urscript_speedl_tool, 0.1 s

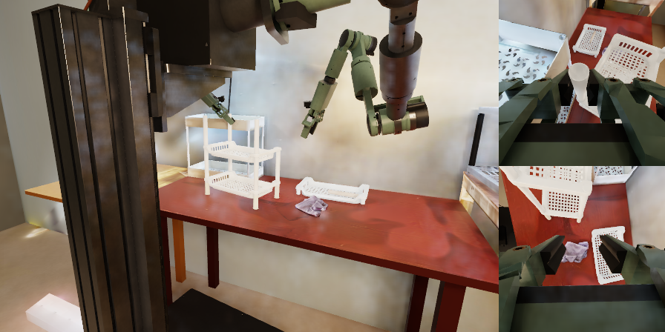R 217 141 1063, -25 92 29, 54 -12 83, 47. L -82 122 1311, 71 70 -8, -12 0 -99, 16. Camera 429, 0 24 97, 100 -1 0

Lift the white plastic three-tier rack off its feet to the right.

speedl(in_tool([0.152, -0.164, -0.142, 0.13, 0.49, 0.09]), a=5) # right
rq_move(93) # right
speedl(in_tool([0.000, 0.000, 0.000, 0.00, 0.00, 0.00]), a=5) # left
rq_move(255) # left
